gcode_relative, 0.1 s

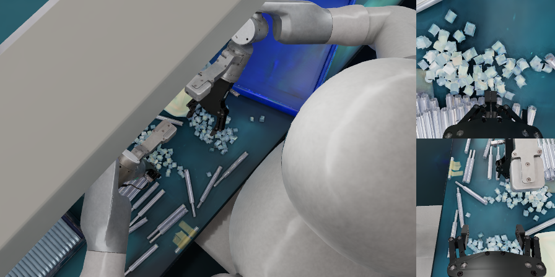R 302 -24 156, -11 74 -66, 99 2 -14, 69. L 350 145 27, 1 -21 -98, -100 -3 -1, 0. Camera 136 146 1050, 14 -16 -98, -75 -66 0

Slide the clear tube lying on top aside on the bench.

T1 G91 G1 X0.2 Y0.0 Z0.5
T2 G91 G1 X0.3 Y6.3 Z0.0
